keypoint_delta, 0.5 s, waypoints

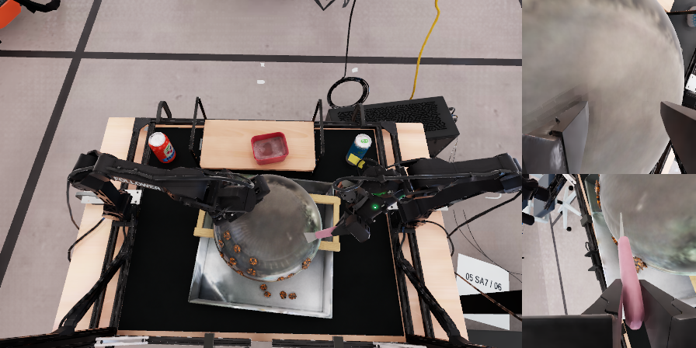R 178 770 188, -66 64 -39, 26 68 68, 11. L -26 820 277, 52 82 23, 75 -57 33, 49. Camera 1026, -1 91 41, 100 1 0

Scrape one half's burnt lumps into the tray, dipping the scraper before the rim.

R487489514502508507496493492 L501503500501500501493503498
